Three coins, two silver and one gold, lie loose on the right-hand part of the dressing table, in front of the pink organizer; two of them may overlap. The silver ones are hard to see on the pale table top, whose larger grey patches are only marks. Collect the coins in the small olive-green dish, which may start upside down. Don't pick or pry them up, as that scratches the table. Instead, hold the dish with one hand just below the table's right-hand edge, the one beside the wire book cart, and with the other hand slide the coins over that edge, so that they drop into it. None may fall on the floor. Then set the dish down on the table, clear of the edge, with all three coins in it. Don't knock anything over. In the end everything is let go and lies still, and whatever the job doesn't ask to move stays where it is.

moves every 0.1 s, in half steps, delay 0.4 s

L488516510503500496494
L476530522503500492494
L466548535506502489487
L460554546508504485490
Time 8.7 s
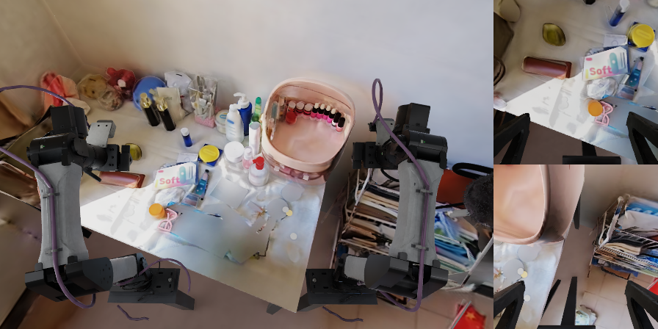C560 R586677354499590543600503497090 L407673354499590544600501500090

L466552549510506485494
L467552555513508484489
L466550557515508484489
L467546555515508484494
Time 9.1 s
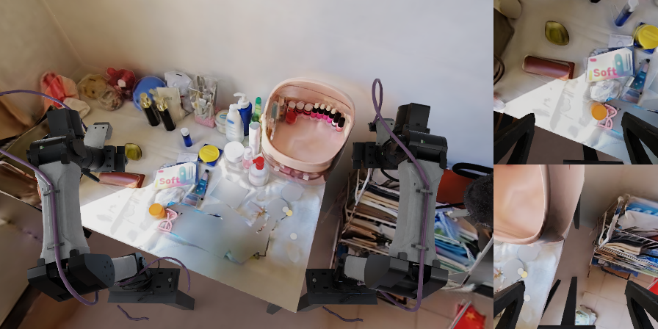C560 R586677354499590543600503497090 L402680356501590544600497503076

L467550555515508484489
L467550555515508484489
L467546551515506484494
L465550553515506482489
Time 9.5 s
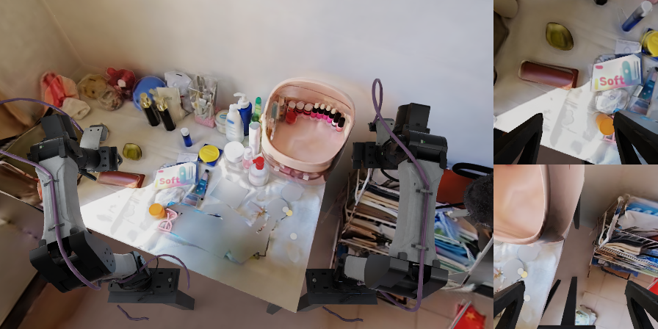C560 R586677354499590543600503497090 L395689362507589546600491503065

L465550555515506482489
L470548550515506482494
L472550550515506482490
L471552552517506481490
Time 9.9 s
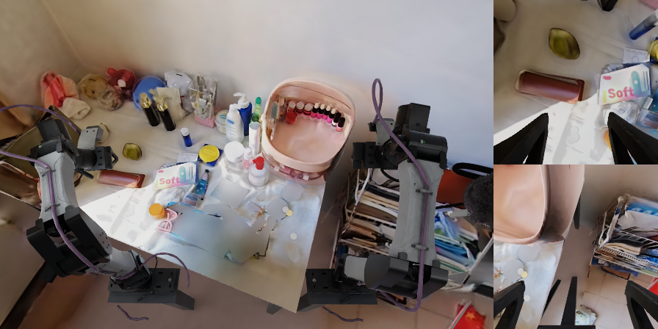C560 R586677354499590543600503497090 L388699370513586550599484502050

L479540543515506484494
L479546545513506484493
L480546549513506484494
L478546551513506484500
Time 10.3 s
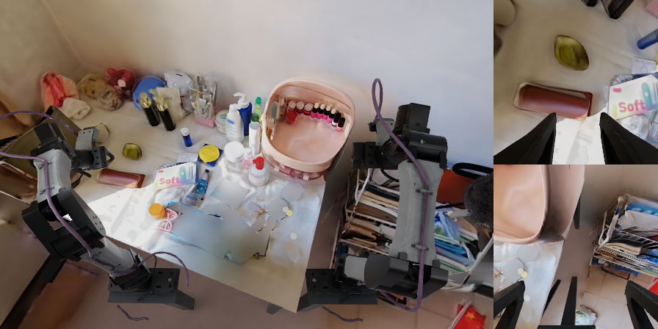C560 R586677354499590543600503497090 L381708377520582553597477501035

L479548557514504486500
L482538560516504488500
L486532561516504490500
L492518549513502492500
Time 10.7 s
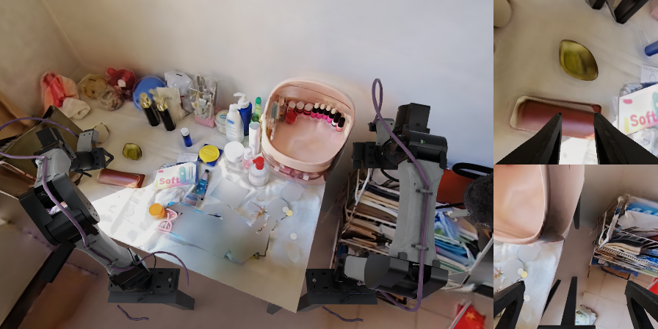C560 R586677354499590543600503497090 L377719382526580554595469500029

L497514542511502492500
L500510536509502491500
L502512537510502489500
L505514531508502489500
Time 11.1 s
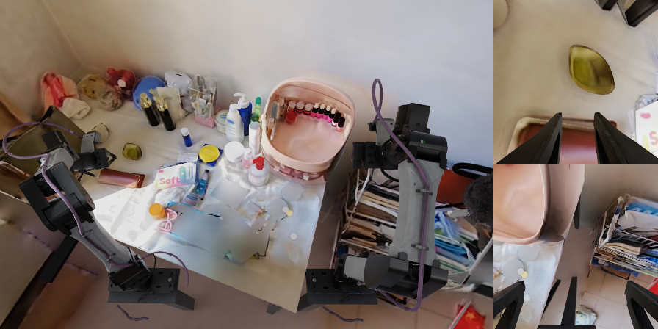C560 R586677354499590543600503497090 L374727388529578556594467498029

L508512528508502489500
L508508528506504491500
L508506528506504491500
L508506526506504491500
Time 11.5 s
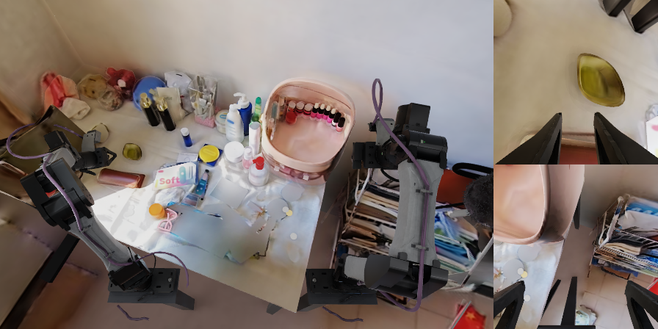C560 R586677354499590543600503497090 L373731392529576559594466498029

L511508522506502491500
L511506518506502491500
L510500516506502491500
L510500512503502492500
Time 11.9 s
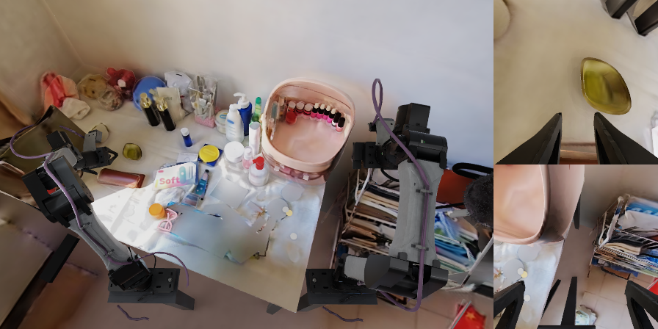C560 R586677354499590543600503497090 L372732394530575559594465497029

L511500508501504492500
L511500508501504492500
L511500508501504492500
L513500508502502490500
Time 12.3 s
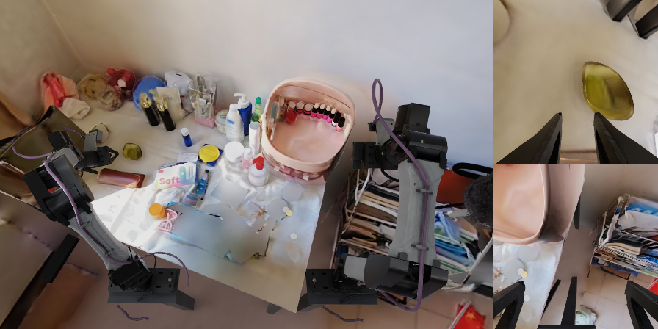C560 R586677354499590543600503497090 L372733396530574560593465497029

L513502506502502490500
L513502506501504492500
L513502506501504492500
L513502506501504492500
L513502506501504492500
L513502506501504492500
L513502506501504492500
L513502506501504492500
L513502506501504492500
L511500506501502492500
L508498503501502494500
L504496503
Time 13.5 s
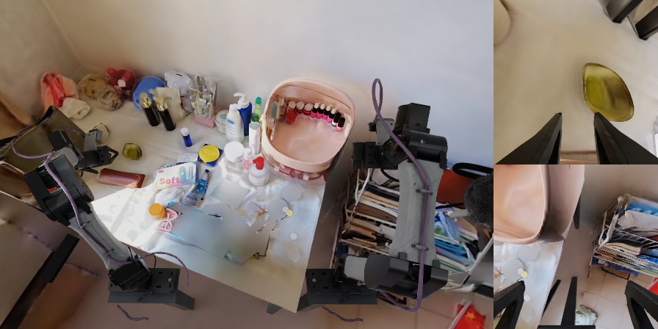C560 R586677354499590543600503497090 L372733396530573561593464497029

L502498500
hold
hold
hold
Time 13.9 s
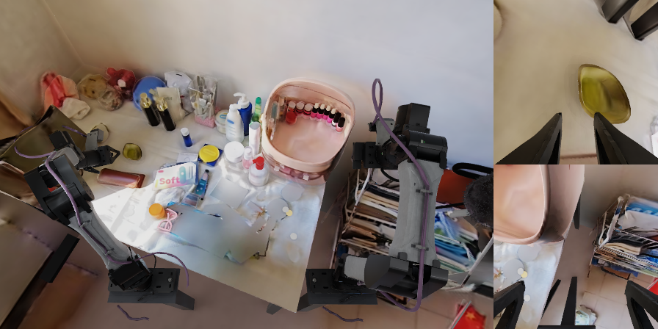C560 R586677354499590543600503497090 L373733397533572561592462495029

hold
hold
hold
hold
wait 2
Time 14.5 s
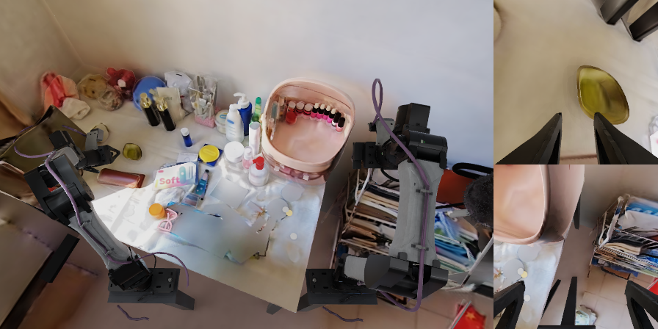C560 R586677354499590543600503497090 L374733397534572561592462495029

hold
L506514513500494500500
L515528523500492500500
L518536529500490502500
L516540525500492502500
L505538519499492504500
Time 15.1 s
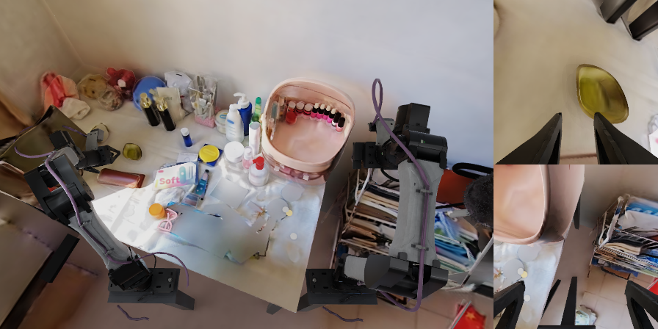C560 R586677354499590543600503497090 L374733397534572561592461495029

L497532516499492506500
L494526511499494506500
L498524510499494506500
L498522510499496506500
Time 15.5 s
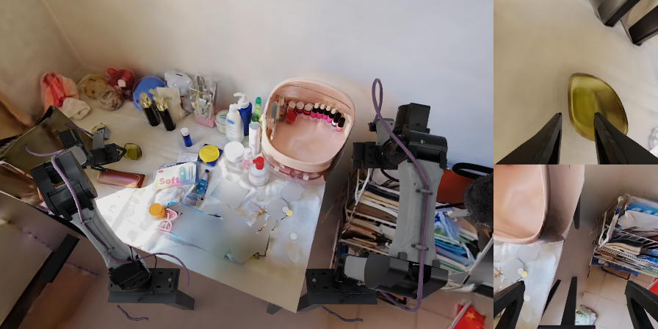C560 R586677354499590543600503497090 L378737401534571562591459496029

L498522512499496506500
L497518508499496506500
L493514507499496506500
L491508509501496506500
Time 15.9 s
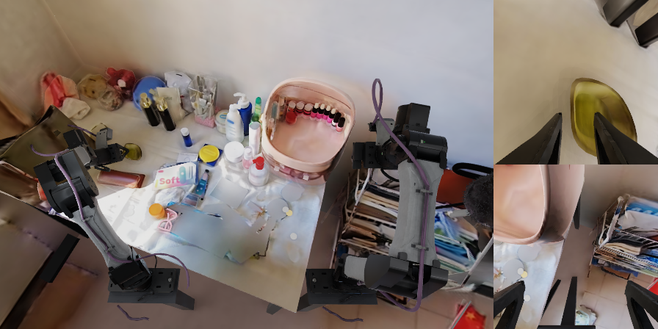C560 R586677354499590543600503497090 L378740404534571562591459498029

L491506507501496506500
L491506507501498508500
L491504507501498508500
L491504507501498508500
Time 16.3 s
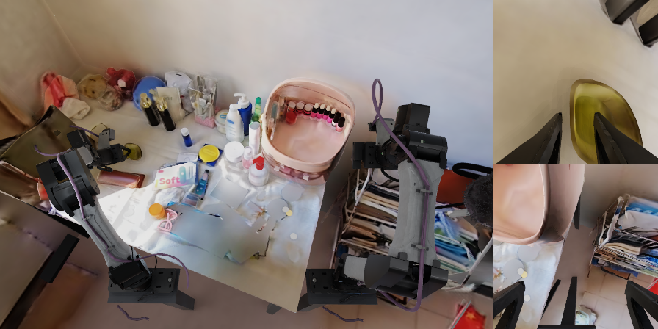C560 R586677354499590543600503497090 L379742404534571562591458498029

L491502507501498508500
L491502505501498508500
L491502505501498506500
L491502505501498506500
L491502505501498506500
L491502505501498506500
L491502505501498506500
L491502505501498506500
L493500505501498506500
L495500503
hold
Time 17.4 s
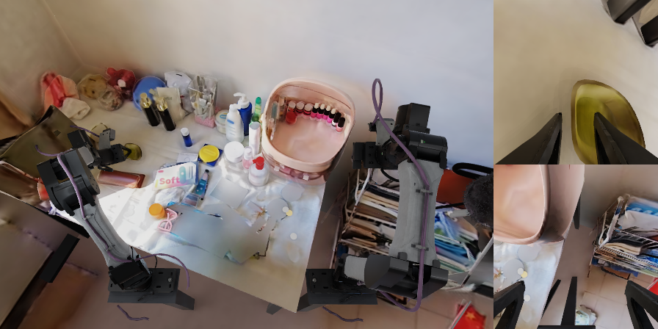C560 R586677354499590543600503497090 L379743405533572561591459499029

hold
hold
hold
hold
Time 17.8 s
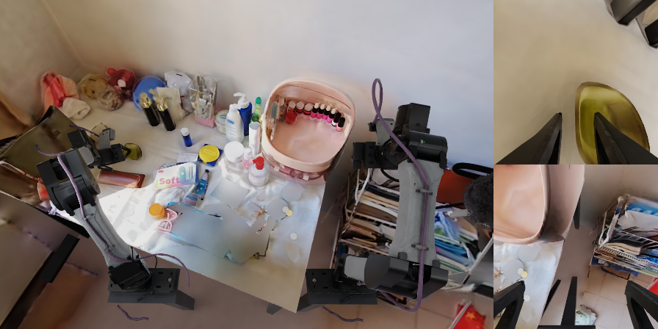C560 R586677354499590543600503497090 L378743405531572562592461499029

hold
L500500498500500500471
L500500498500500500471
L500500498500500500490
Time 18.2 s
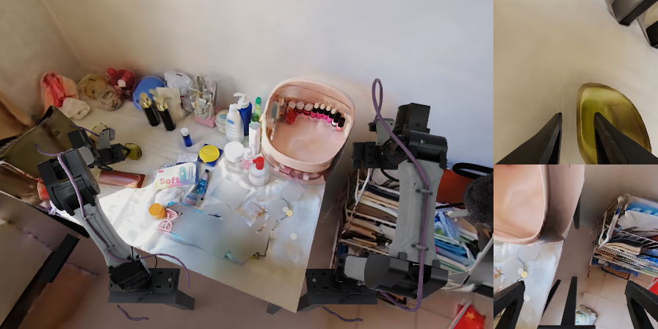C560 R586677354499590543600503497090 L378743405531572562592461500029

L501504494498500500494
L501504494498500500494
L501504494498500500494
L505486493
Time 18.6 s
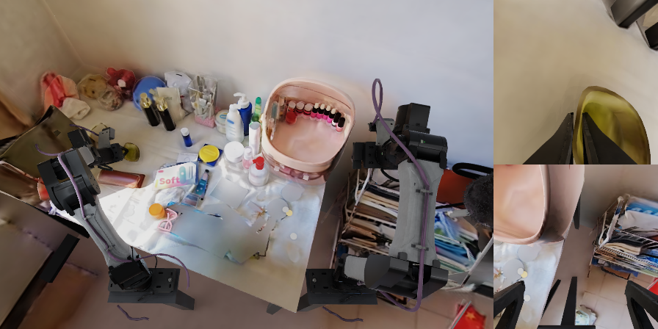C560 R586677354499590543600503497090 L378742406530572563592462499007

L508468489498502500494
L513440484498504500494
L517410481500506500494
L514406488504506501494
L520394489506508503494
L529394484506510501494
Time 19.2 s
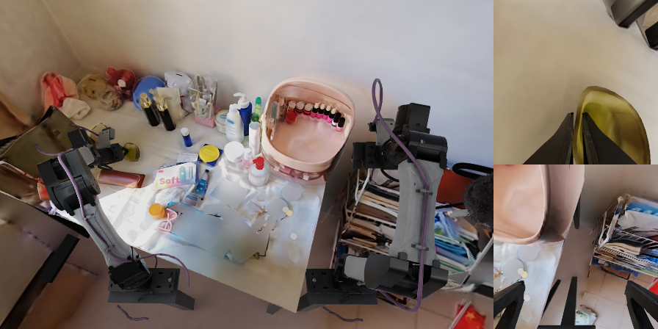C560 R586677354499590543600503497089 L379742405531573561592461500007

L551404470504512501494
L565408462504516499494
L554432466504514499494
L563458460502514498494
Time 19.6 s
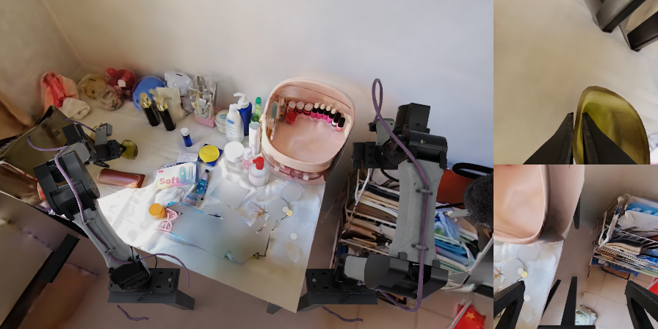C560 R586677354499590543600503497089 L380733403532573561592461499007

L573476451501514496494
L577478450501516496494
L580468454504516499494
L578464458508516499494
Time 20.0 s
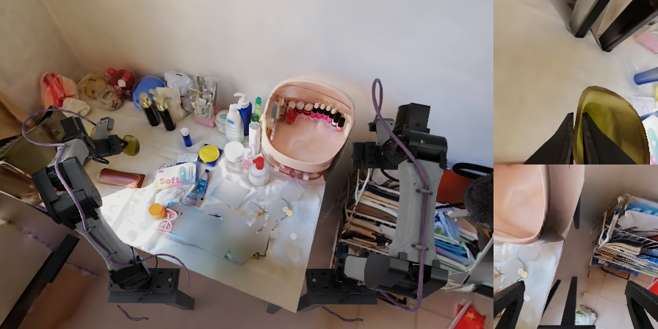C560 R586677354499590543600503497089 L388721399534573560593463493007

L580470454508516499494
R487504492498502502500 L580472456508516499494
R472508483495502505500 L578472456508514499494
R461512477495502507500 L576472458508514499494
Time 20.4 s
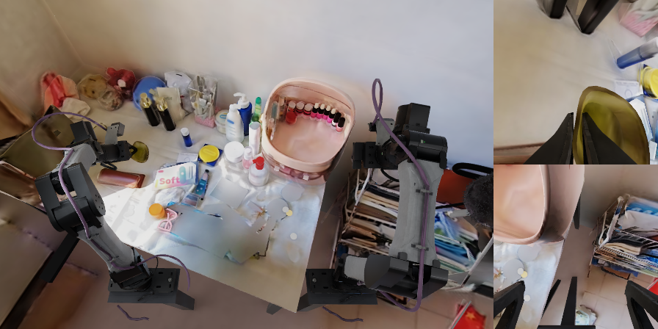C560 R586677354499590543600503497089 L398721392538574556592462488007

R445514463492506509500 L576474458508512499494
R435512451492508511500 L575476460508512499494
R432512446492510513500 L571480459506510499494
R432516444490514515500 L571480459506510499494
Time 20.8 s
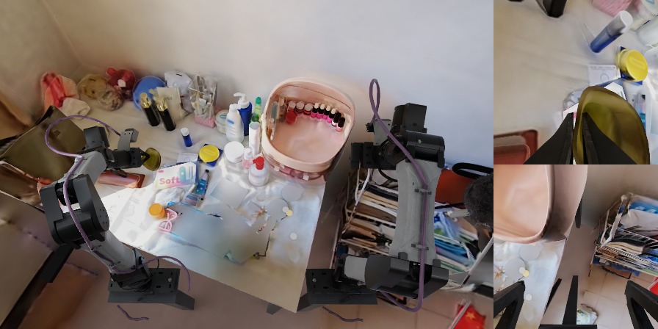C560 R583678354497591541600504498089 L411720385543574552590462480007

R434520445488516514500 L570480457506508499494
R434520447488516514500 L570480459506508499494
R435520449488518514500 L570482457504508499494
R437520451488518514500 L570482459504508499494
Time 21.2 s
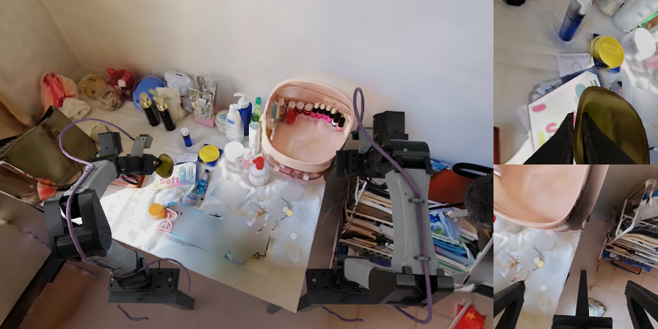C560 R571680347492592537600510498089 L426718377548573549588462471007

R439520454488518512500 L567486460504508499494
R438522458488520512500 L568486458504508499494
R437524461488520512500 L568486458504506499494
R439522466488520512500 L567486460504506499494
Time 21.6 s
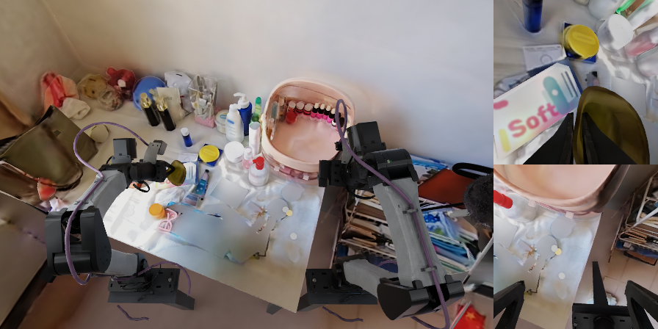C560 R558684339486594531599516496089 L439717370551573546585463464007

R438522472490520515484 L567486460504506499494
R431522477492520515484 L567486462504506499494
R430526481492520515491 L565488462504504499494
R425528486492520515485 L565486464506504499494
